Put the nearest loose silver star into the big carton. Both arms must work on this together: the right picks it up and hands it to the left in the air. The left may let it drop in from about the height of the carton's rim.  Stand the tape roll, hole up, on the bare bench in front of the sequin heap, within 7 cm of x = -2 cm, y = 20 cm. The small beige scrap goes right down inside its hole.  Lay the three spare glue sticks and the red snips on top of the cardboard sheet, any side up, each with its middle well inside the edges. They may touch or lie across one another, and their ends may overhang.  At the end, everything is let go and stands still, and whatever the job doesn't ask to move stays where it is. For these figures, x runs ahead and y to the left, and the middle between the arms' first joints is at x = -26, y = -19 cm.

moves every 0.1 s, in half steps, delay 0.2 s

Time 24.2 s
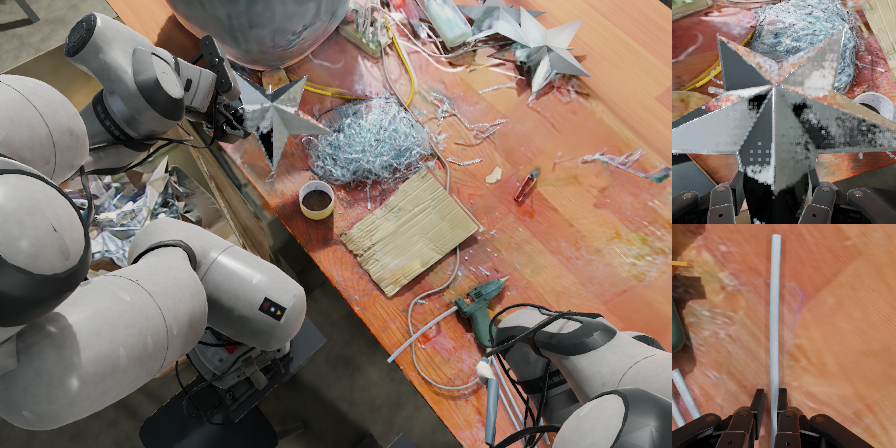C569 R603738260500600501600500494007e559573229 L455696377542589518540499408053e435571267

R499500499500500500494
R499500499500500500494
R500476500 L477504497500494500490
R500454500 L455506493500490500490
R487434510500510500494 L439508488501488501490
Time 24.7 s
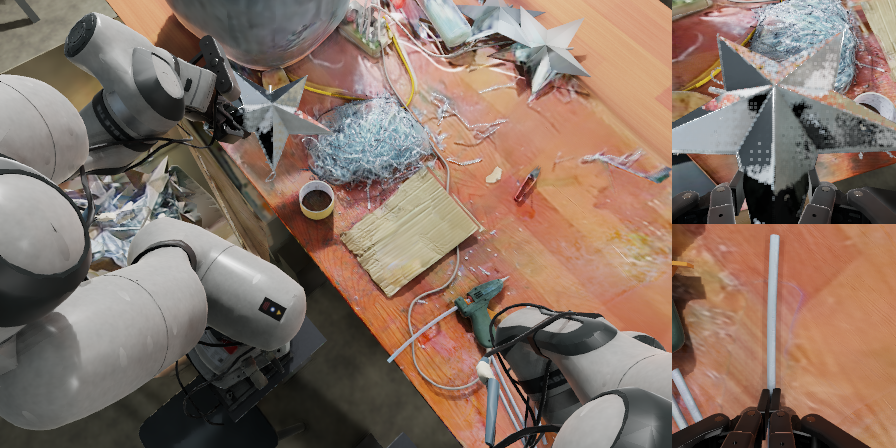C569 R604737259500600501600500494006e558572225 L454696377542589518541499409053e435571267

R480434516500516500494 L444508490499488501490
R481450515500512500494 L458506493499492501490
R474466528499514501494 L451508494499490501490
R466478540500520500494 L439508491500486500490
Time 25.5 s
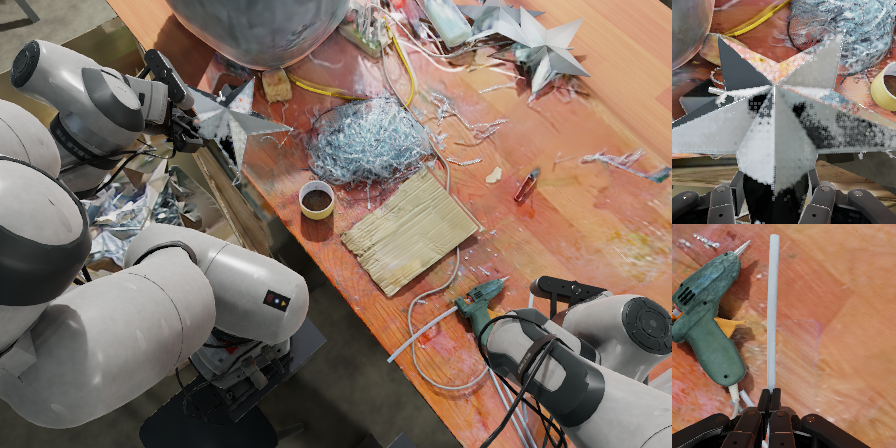C569 R592721272500600502597500474006e550566211 L429700373536590525559499419053e437571266

R458502551500514500494 L432510490500486500490
R459500553500514500494 L432512490500486500490
R459500553500514500494 L432510493500486500490
R459500553500514500494 L434510494499484501490
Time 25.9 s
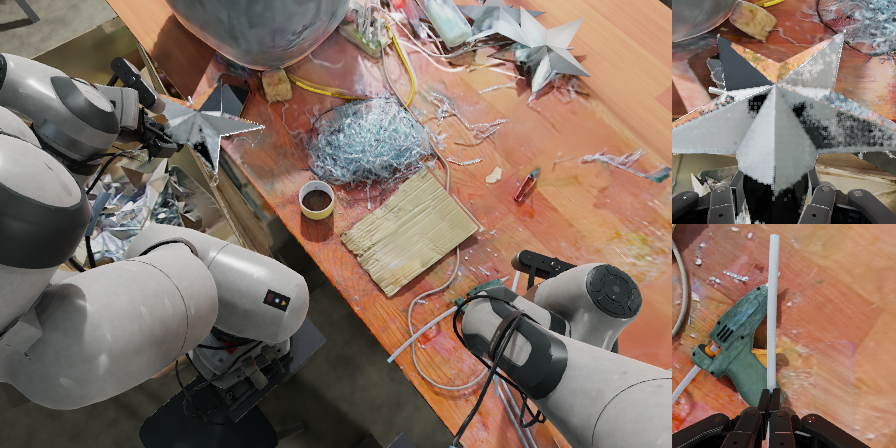C569 R583721283501600503593500464006e548567216 L414702371532590529568499426053e437570270

R458500551500514500494 L434512494500484500490
R458502551500512500494 L434512491500486500490
R459500553500512500494 L432516493500486500490
R459500553500514500494 L434518494499484501490
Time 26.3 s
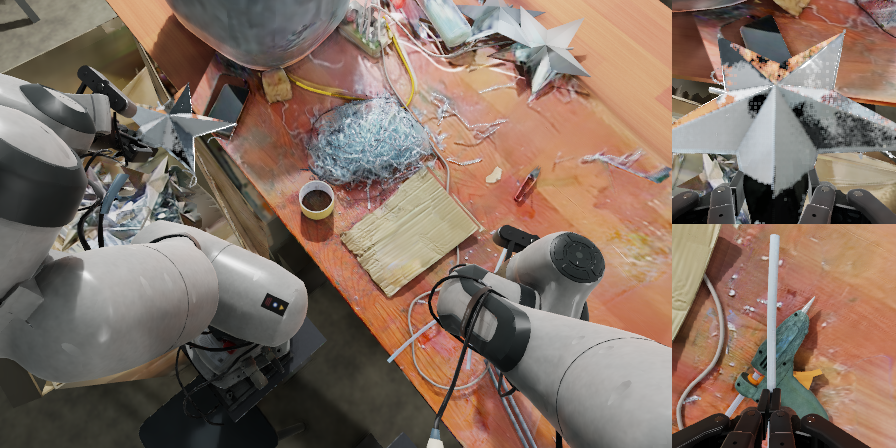C569 R574721294501600503589501455006e546568222 L400705369528591532576499435053e435570275

R459500553500514500494 L435524495500484500490e472508526
R458502551500514500494 L436526494501484501490e463514513
R459502553497514500494 L436530494500484500490
R458500554497514500494 L439532494500484500490
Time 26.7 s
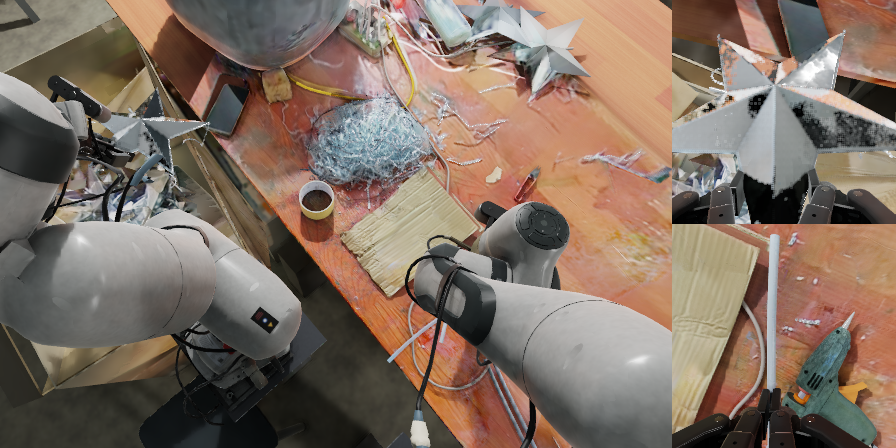C569 R566721305502600504584501446006e544570227 L386709368523591534583500445053e431571280

R458500554500514500494 L441536498500486500490
R460500551501514499494 L441540496500488500490
R459502550500514500494 L444546493497488500490
R459500553500514500494 L445544497497488500490
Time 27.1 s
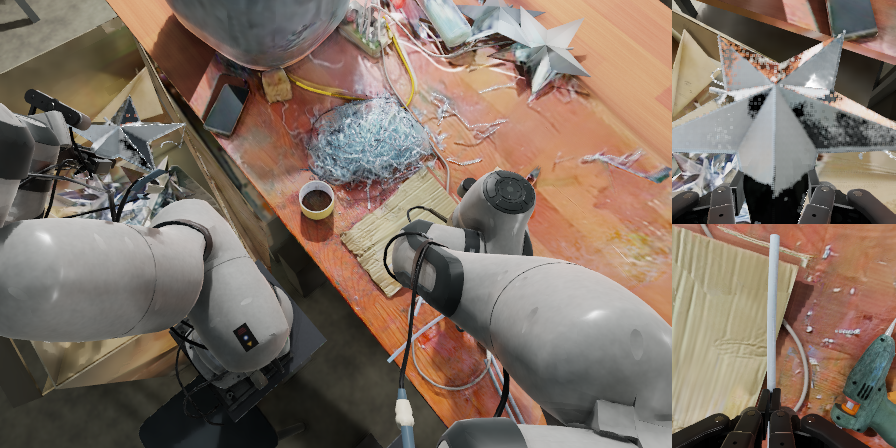C569 R557721316502600503578501438006e541573234 L374716367519591536589500454053e421576281

R459500553499514499494 L449548499499490501490
R459500553499514499494 L449552499500490500490
R459500553499514499494 L452556496500490500490
R462502553500514500494 L455556499497490500490
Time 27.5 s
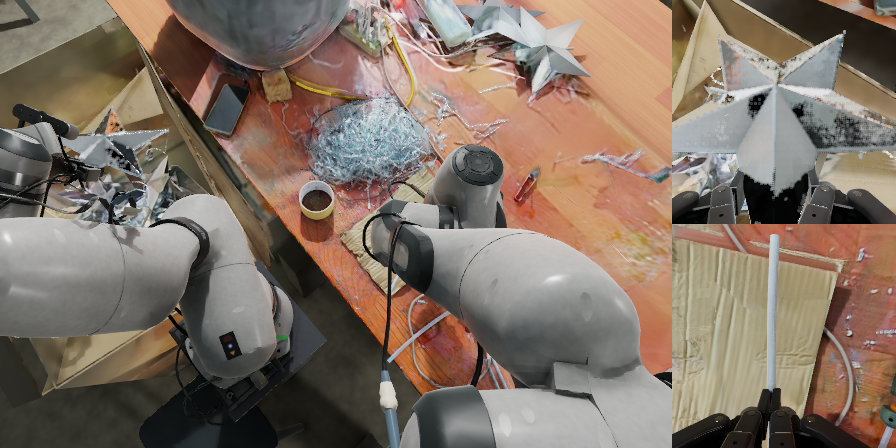C569 R547721327503600503572500430006e538576240 L363726366515592537593500462053e410584282

R462508550500516500494 L458558499497490500490
R459514550500518500494 L458558502499490501490e454550510
R468526542499516499494 L462556500499492501490
R477532530499512499494 L469548496499492501490
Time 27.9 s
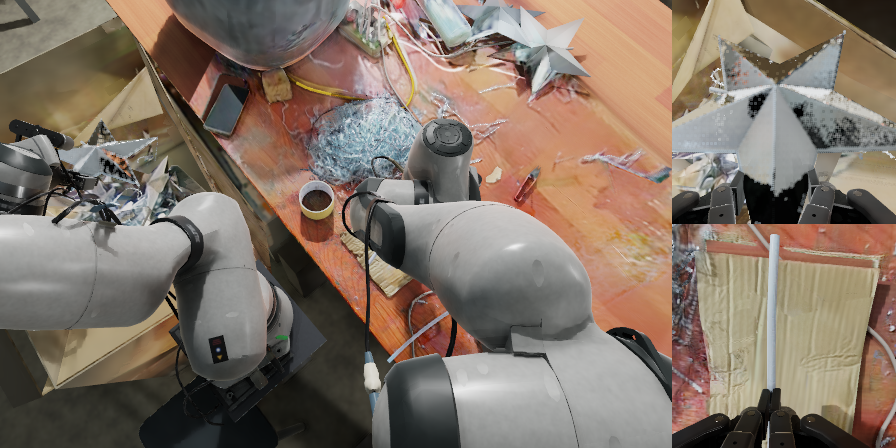C569 R539723338503600503563501422006e535580246 L354738366513592537595499470053e401593284

R488530522500510500494 L476536501500494500490
R494514514 L486516502
R498510504 L487516498500498500490
R500512500 L486516497497496500490
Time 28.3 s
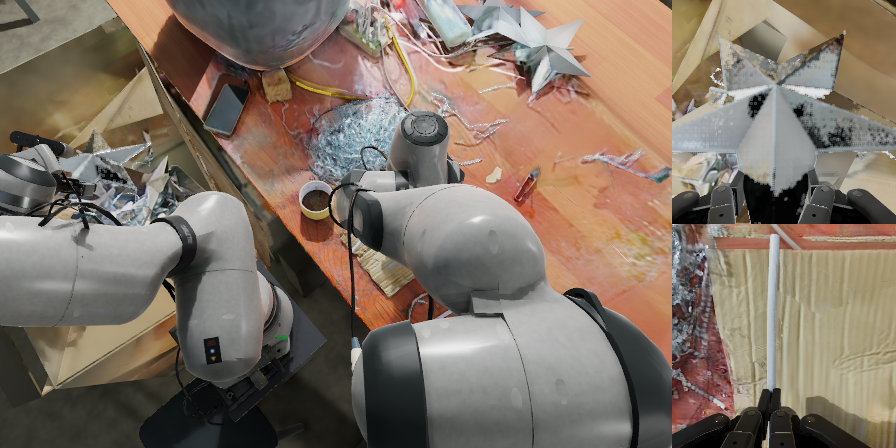C569 R535729342504600503558500418006e532585252 L349746366511592537596499474053e396599286

R499518501 L489522500
R499516501500502500494 L490518501
R500510503 L490514498500498500490
R500508503 L489512497
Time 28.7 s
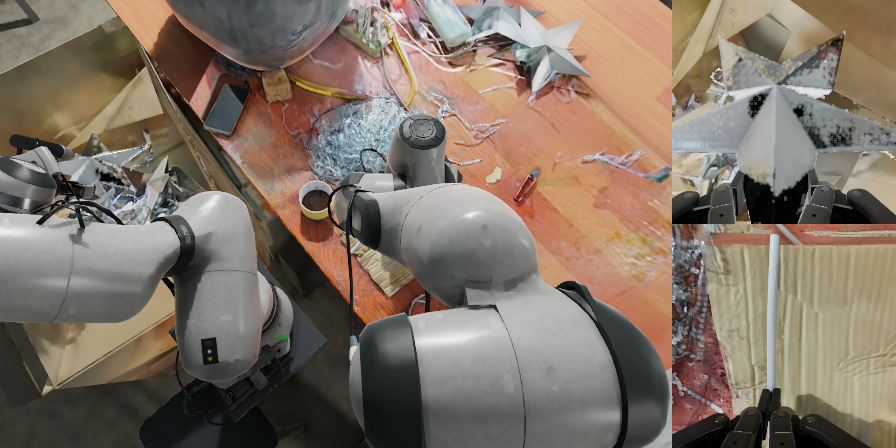C569 R535732342504600503557500418006e532586254 L347749366510593536597499475052e394602287

R500512503 L492514500500498500490e489518491
R499508501 L494510500e492514491
R500506503 L496504498
R500502503
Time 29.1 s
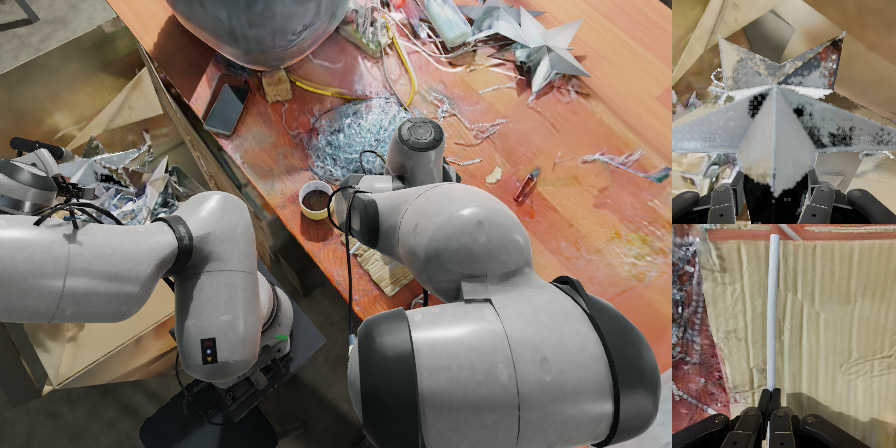C569 R535734342504600503557500418006e532587255 L346751365509593536597499476052e393604287

R501504501500502500514 L503498503
R499502501500502500514
R499500501500502500513
hold
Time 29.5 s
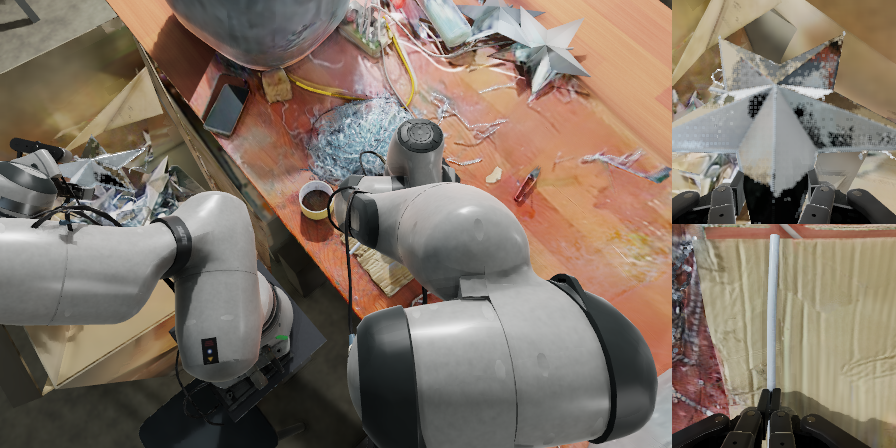C569 R535734342504600503557500418015e531588255 L346751366509593536597499476052e392605286

hold
hold
hold
hold
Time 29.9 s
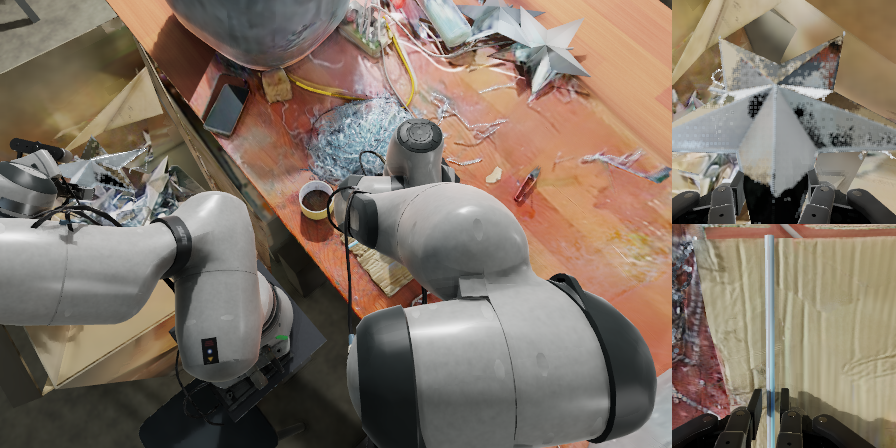C569 R535734343504600503556500417020e532587255 L346751365510593536597499477052e392605286

R503478500500498500500 L500498500500500500537
R504454502 L500498500500500500537
R525440504500494500500 L500496500500500500537
R547448505499492501500 L500498500500500500529
R544474505 L500498500500500500519
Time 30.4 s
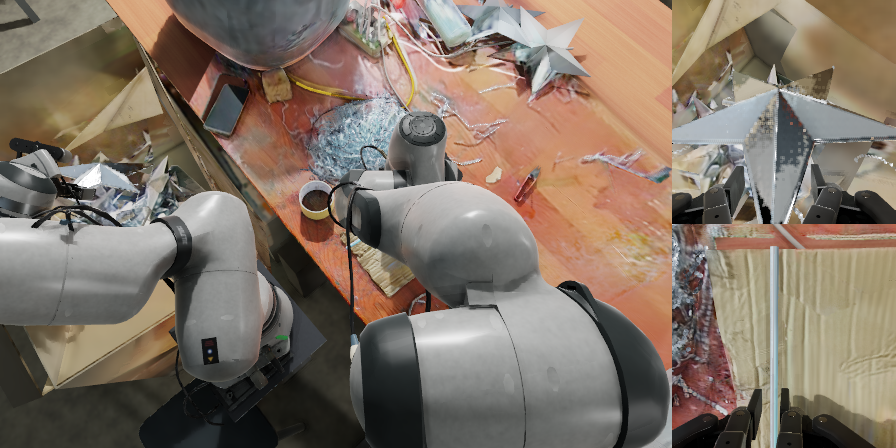C569 R536726344504600503558500419020e533585253 L346751365510593536597499477070e392604286

R544488511500494500521 L499482493500500500510
R546492514500490500521 L496464487
R565496516499492501518 L496442482
R565498516499494501509 L498434483e531458468
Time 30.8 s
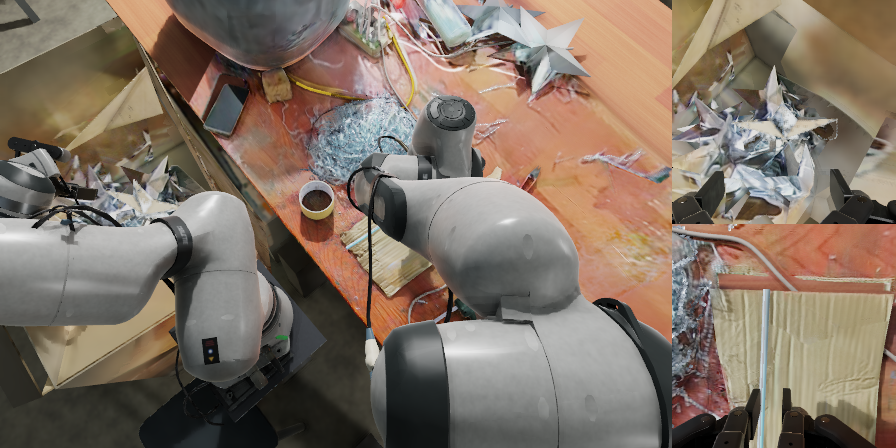C569 R547722346504600503562500422032e537584251 L345747364509593536597499477090e394602285

R534502512 L502450490e523470472
R528502509501496501500 L502450493
R538500511500494503500 L501442499
R545500513 L501434501
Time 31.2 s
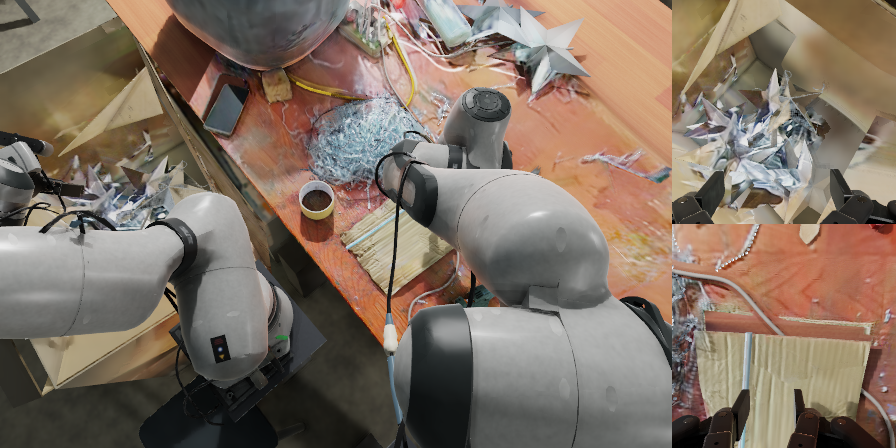C569 R557722348503600503565500424041e541585253 L345736362509593536597499476090e400594280

R545502513499496501500 L501434499
R541502514 L500436500
R539500512500496500500 L500442500
R549500514499494501500 L501444499
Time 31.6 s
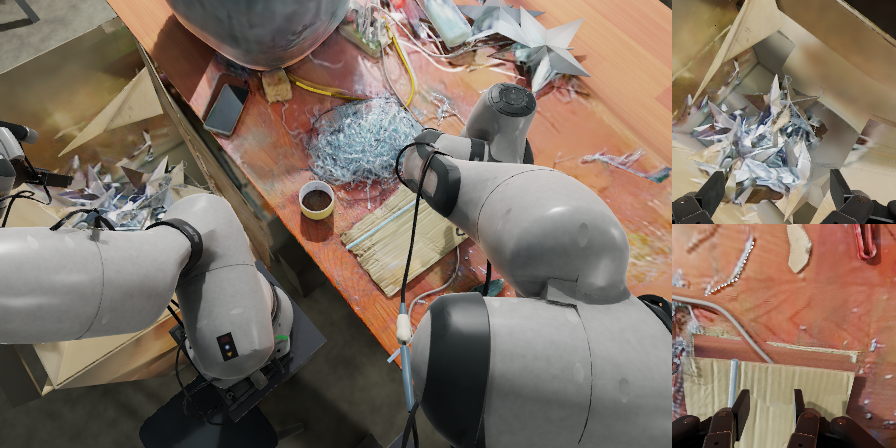C569 R567722351502600502567500426041e545587255 L344722362509593536597500477090e407587279

R556500516499492501500 L503448500
R567502519499494501500 L501468499
R566502517500494503500 L500490497
R559502519500492503500 L500506503
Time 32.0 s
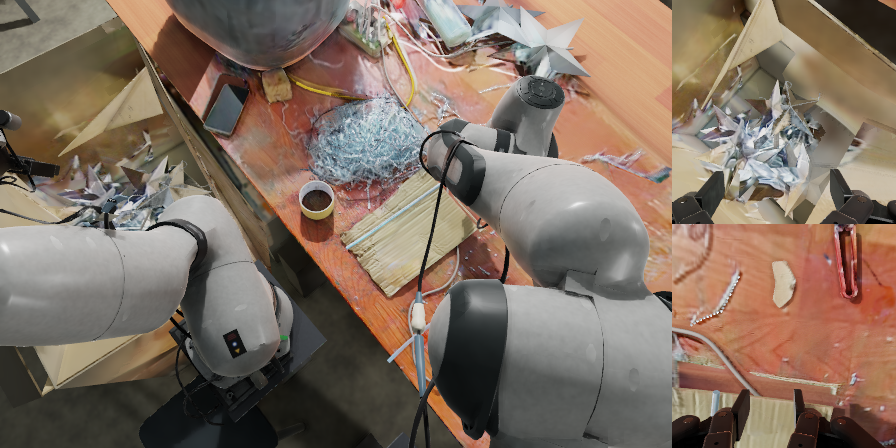C569 R580722353502600502570500428041e549591258 L345711362509593536597499476090e412582278

R560500520500492503500 L497504503
R565500519500494500500 L494500500
R563502520500494500500 L496500501
R562504519499492501500
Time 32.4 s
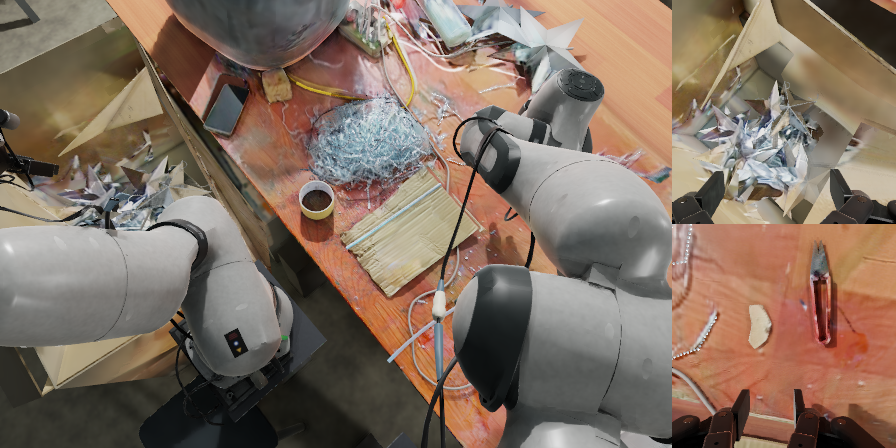C569 R594722357501600502573500432041e556596260 L345712362510593536597499476090e413582278

R562504519499492501500
R538502514
R529506511499496501500
R527510511499494501500
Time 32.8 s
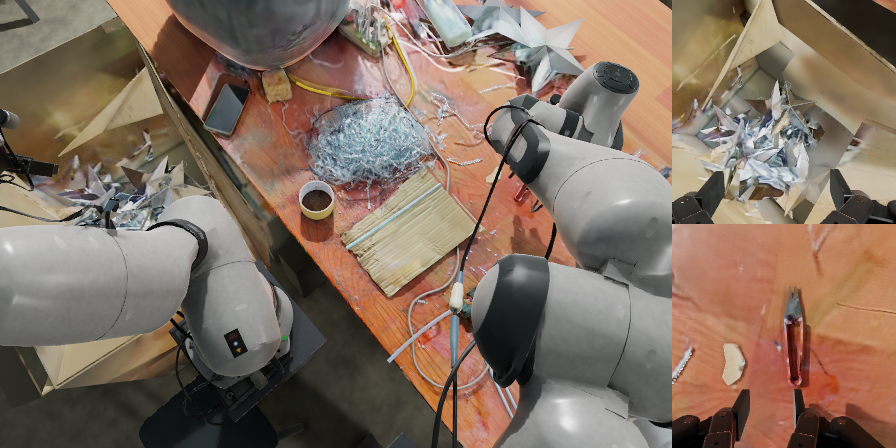C569 R606723360501600501576500435041e561602263 L345712362509593536597499476090e413582278

R539512512
R527508508500496500500
R508508506
R504512504
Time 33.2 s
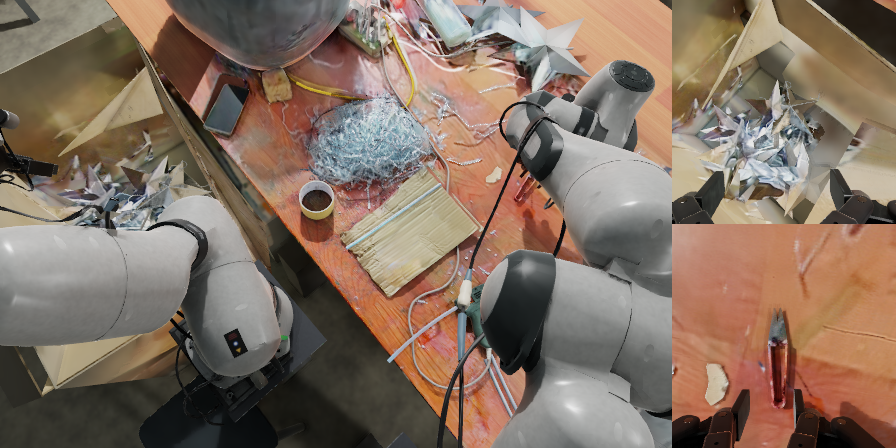C569 R612726362500600501578500438041e564606265 L345712362509593536597499477090e413582278

R510518502
R508516503500498500500
R506512503
R506510503
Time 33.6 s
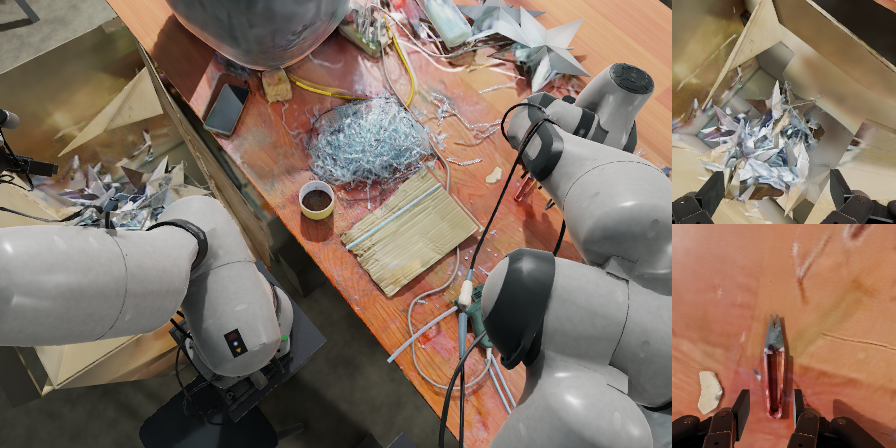C569 R613729362500600500579500438041e565609266 L345712362509593536597499477090e413582278

R508512503500498500500
R506508503
R500504503
hold
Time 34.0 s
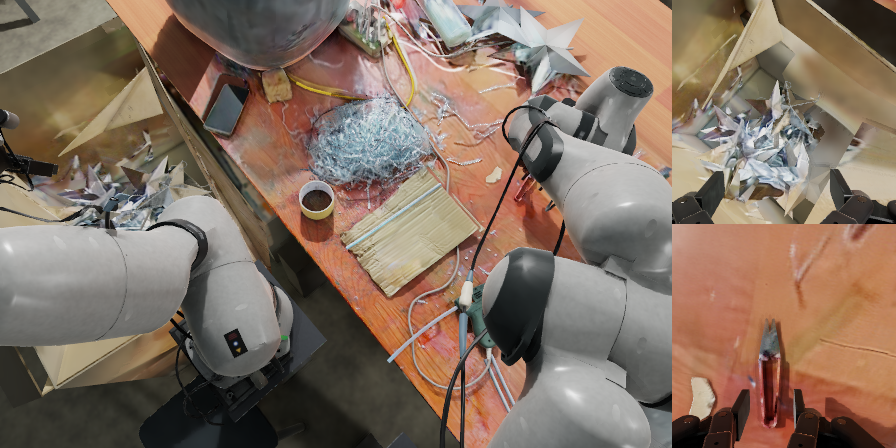C569 R615731362500600500579500439041e566611267 L345712362509593536597499477090e413582278

hold
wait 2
R501508507
R501516513500502500500
R502520514
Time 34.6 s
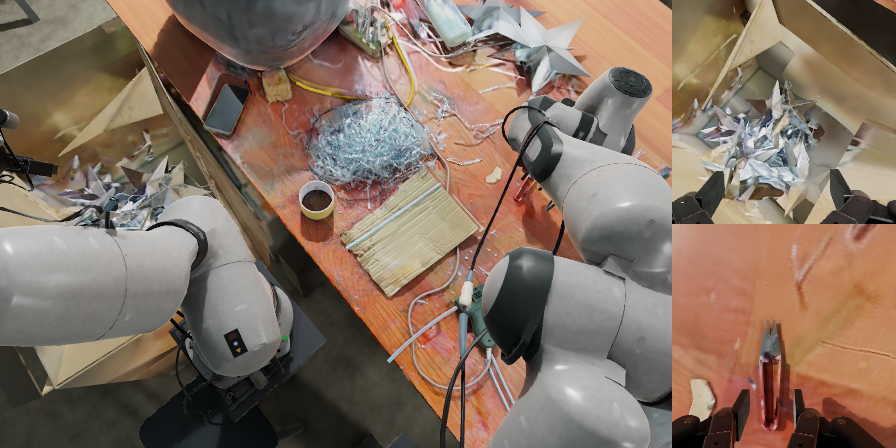C569 R614731363500600500579500439041e567612267 L345712362509593536597499477090e413582278

R503518509
R500512503
R500514500
R500516500
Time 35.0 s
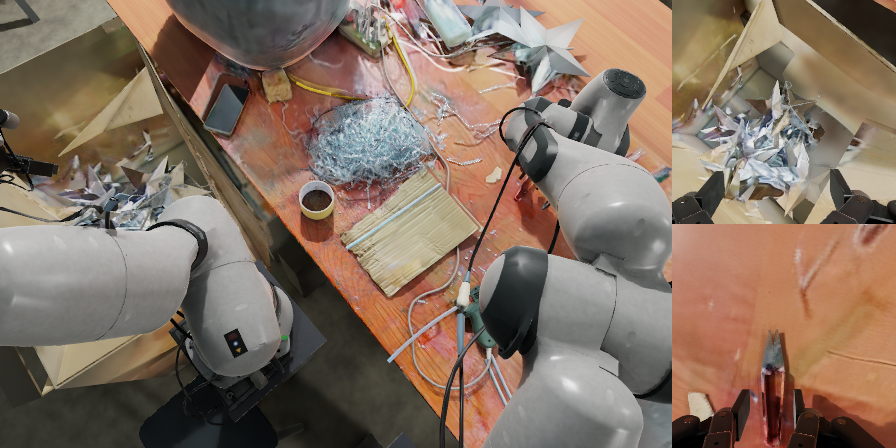C569 R615735364500600500579500438041e567615269 L345712362509593536597499477090e413582278

R500514503
R500508503
R500506503
R500504503503502500460
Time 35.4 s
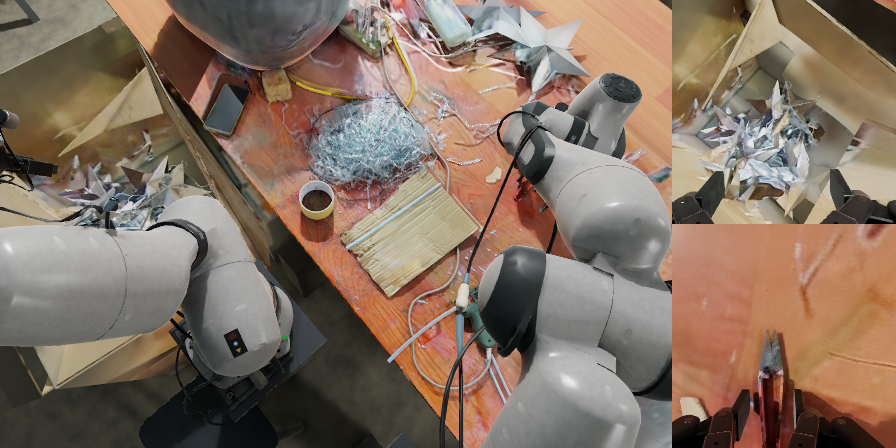C569 R615737364500600500579500438041e567617269 L345712362509593536597499477090e413582278

R500504503503502500460
R500502500500500500462
R499500499499500501472
R499500499500500500480
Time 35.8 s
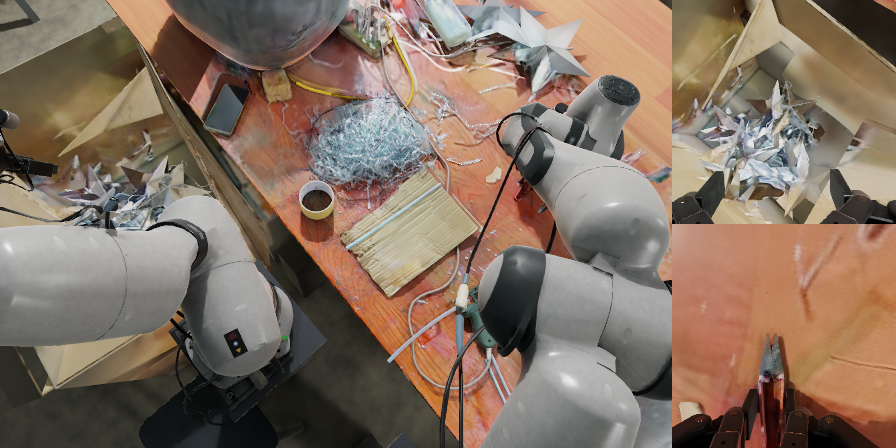C569 R615738365501600501578500438020e567617269 L345712362509593536597499477090e413582278

R500500500500500500481
R500502500500500500481
hold
hold
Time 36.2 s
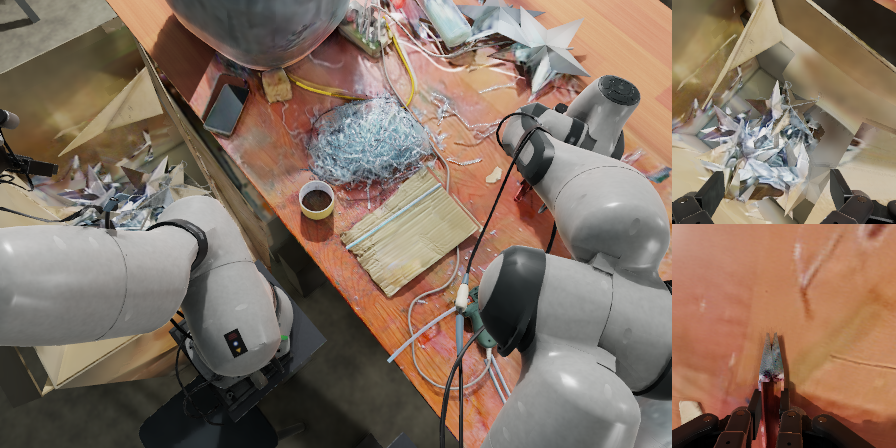C569 R615738364501600501578500438019e567616269 L345712362509593536597499477090e413582278

R500478500
R500456500
R485428490500504500490
R471422478500506500490
R451446466500508500490
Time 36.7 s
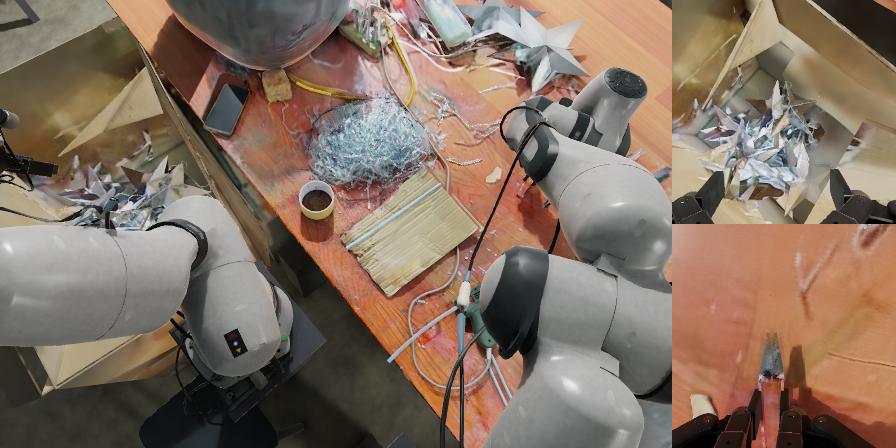C569 R614730365500600501578501437019e566612267 L345712362509593536597499477090e413582278

R446472463499508499490
R446496460500506497490
R446500463500506497490
R446498460
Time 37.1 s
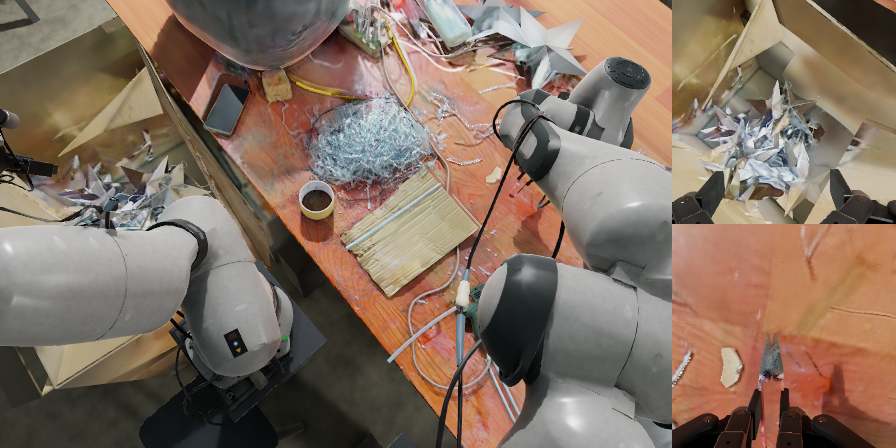C569 R603722358500600501574501433019e561599262 L345712362509593536597499477090e413582278

R447498462500504500490
R446498463501506499490
R444498462501506499490
R442500462501506499490
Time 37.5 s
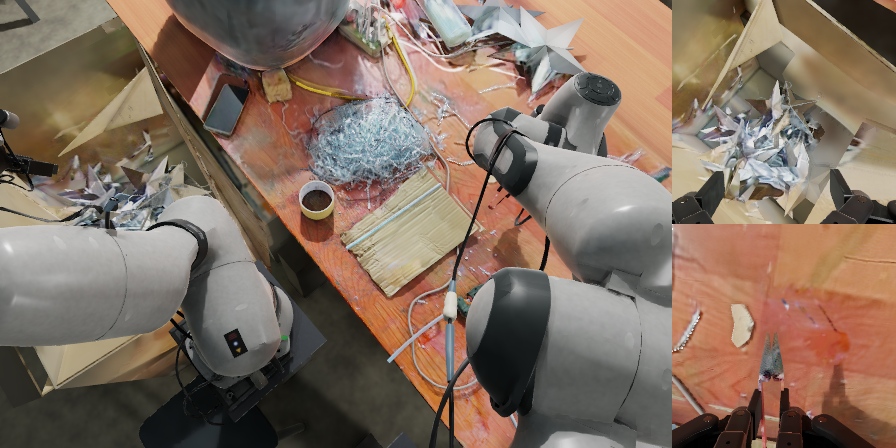C569 R591721351500600501572501430019e555592257 L345712362509593536597499477090e413582278

R444500462
R449500463499506499490
R446498463499506499490
R446498463501504499490
